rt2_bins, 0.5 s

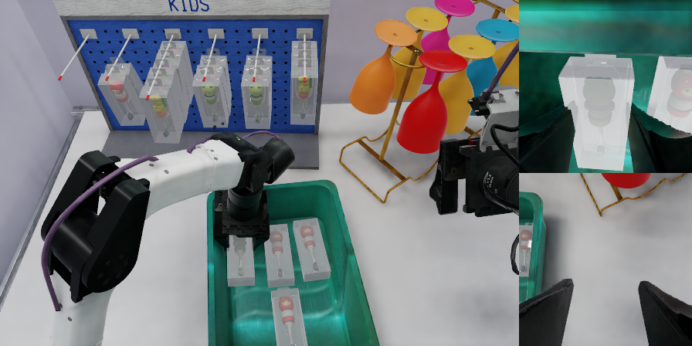R 262 -267 264, 81 12 -57, 15 -99 0, 61. L 301 75 43, 18 14 -97, 9 -99 -13, 48. Camera -122 -4 751, 65 5 -76, 2 -100 -4

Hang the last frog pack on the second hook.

0 140 166 105 120 162 129 84 130 127 159 127 125 128 155
